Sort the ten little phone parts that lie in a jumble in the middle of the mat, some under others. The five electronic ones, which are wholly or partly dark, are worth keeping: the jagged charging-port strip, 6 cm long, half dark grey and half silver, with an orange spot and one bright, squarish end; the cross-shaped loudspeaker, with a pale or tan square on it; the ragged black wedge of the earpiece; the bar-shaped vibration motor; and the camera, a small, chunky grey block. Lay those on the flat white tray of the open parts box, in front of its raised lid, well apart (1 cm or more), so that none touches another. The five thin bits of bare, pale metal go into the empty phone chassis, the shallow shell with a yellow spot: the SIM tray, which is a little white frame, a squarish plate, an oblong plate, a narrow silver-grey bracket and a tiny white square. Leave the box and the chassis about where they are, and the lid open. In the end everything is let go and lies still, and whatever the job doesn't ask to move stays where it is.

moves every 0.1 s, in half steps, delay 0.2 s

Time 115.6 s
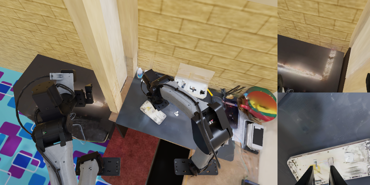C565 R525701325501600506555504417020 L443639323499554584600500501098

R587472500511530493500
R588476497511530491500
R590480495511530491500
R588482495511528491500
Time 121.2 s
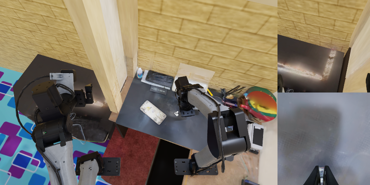C565 R565712319521598501508499400007 L443639323499554584600500501098

R500504496496500500495
R500504496496500500506
R500504496
R498504496
R498504496
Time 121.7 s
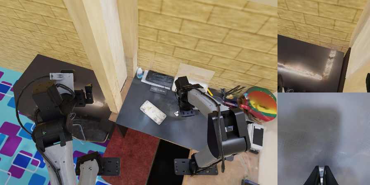C565 R565712319521598501508499400007 L443639323499554584600500501098

R498504498
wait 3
R499472510512500503500
R497442523525500503500
R499428524530486496500
R503426524529472488500
R511434527522460479500
R520440530517454476500
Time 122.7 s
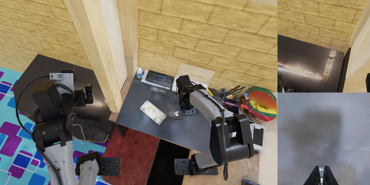C565 R564705322522597512512509401007 L443639323499554584600500501098

R529444543519450474500
R531442555521448473500
R537448556518446470500
R543456555514448470500
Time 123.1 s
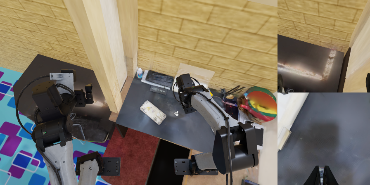C565 R567699328528593525535515407007 L443639323499554584600500501098

R545462553514448468500
R544468549512448468500
R542474545510448467500
R542476545510446467500
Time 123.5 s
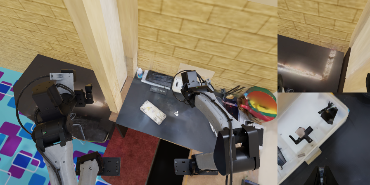C565 R572696337531586540554518418007 L443639323499554584600500501098

R540482546510446467500
R538488546508446469500
R527496543506444469500
R521506538505444471500
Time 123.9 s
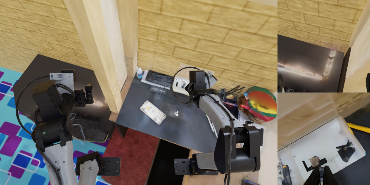C565 R579694347533577555573516434007 L443639323499554584600500501098

R508514519497456478500
R501518512497456478500
R500516516505454477500
R499522510504462483500
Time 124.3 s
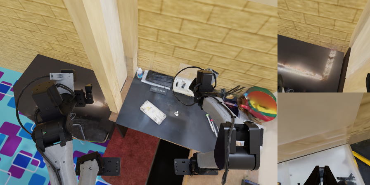C565 R584694354529569566588507453007 L443639323499554584600500501098

R496528500497472490500
R490522499496480497500
R492514501500486498500
R494506501500490500500
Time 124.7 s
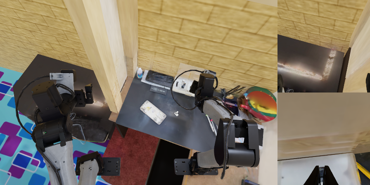C565 R585698355525566570593502464007 L443639323499554584600500501098

R496510500500492500500
R496510500500494500500
R496510500
R494506499502496502500
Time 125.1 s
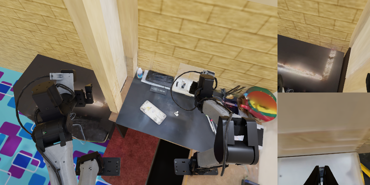C565 R584700355524567571594501467007 L443639323499554584600500501098

R494500501
R496498500
R496496500
R494496503
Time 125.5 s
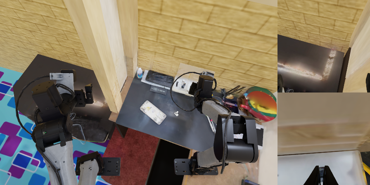C565 R584702355524567571594501467007 L443639323499554584600500501098

R496494502
R496496500
R494494501
R496494500
R496494502
R496494500
R494496501
R494494503
R494496501
R496494502
R496496500
R494494501
R494496501
R496494500
R496496500
R496494500
R494494501
R494494503
R494496501
R496494500
R496496500
R496494502502496500514
R496492502502496502509
R496490502
R494488503504496502500
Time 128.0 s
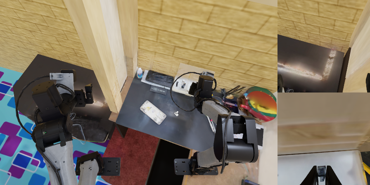C565 R584702355524567571594501467015 L443639323499554584600500501098

R497464504510496499500
R497442508516496498500
R497414508524496497500
R497392510532496496500
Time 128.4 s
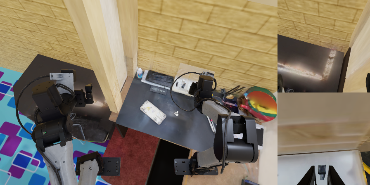C565 R584702355524566571594501467016 L443639323499554584600500501098

R483412492513504505516
R471442475494510513516
R455454465486516520508
R446440472493520525500
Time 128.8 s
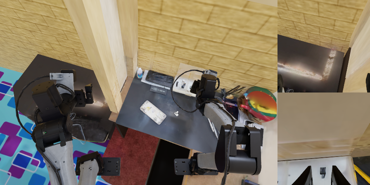C565 R583695350524568569594501466032 L443639323499554584600500501098

R442440469495524527500
R442448469495526529500
R460452489505522522500
R460456487503522522500
